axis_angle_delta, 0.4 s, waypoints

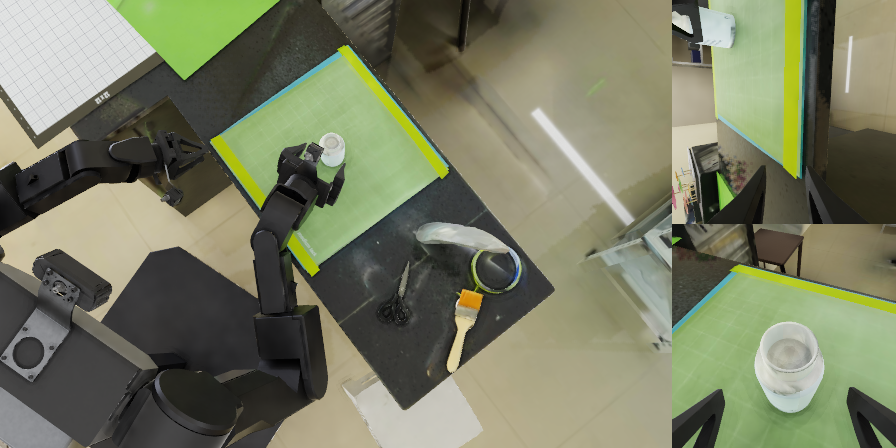R 496 -98 67, 85 7 -53, 7 -100 -1, 84. L 377 121 42, 65 -52 -55, -54 19 -82, 27. Camera 210 -319 1288, 15 10 -98, 54 -84 0

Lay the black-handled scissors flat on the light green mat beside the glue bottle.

right position: -14.3 -8.1 0.8; rotation: -0.15 0.56 0.82 5.0; gripper: 8.6
left position: 0.0 0.0 0.0; gripper: 2.8
